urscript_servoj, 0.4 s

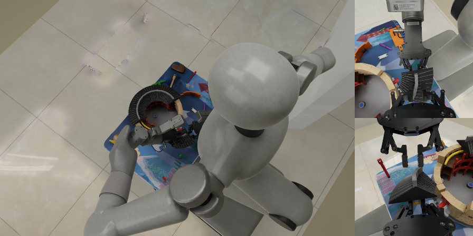R joints -16 45 -55 -100 16 -9 6, 177 2 141, 36 81 -46, 89 -44 -8, 15. L joints -55 48 98 -104 -22 8 -51, 201 44 209, -36 -57 -74, -89 45 8, 16. Camera 14 285 1431, 19 -23 -95, -78 -63 0
servoj([-0.2748, 0.7931, -0.9624, -1.7463, 0.2716, -0.1573, 0.1042]) # right
rq_move(201) # right
servoj([-0.9669, 0.8451, 1.7059, -1.8143, -0.3858, 0.1411, -0.8865]) # left
rq_move(195) # left

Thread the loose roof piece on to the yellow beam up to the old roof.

rq_move(255) # right
servoj([-0.9350, 0.8083, 1.7119, -1.7826, -0.3769, 0.1358, -0.8591]) # left
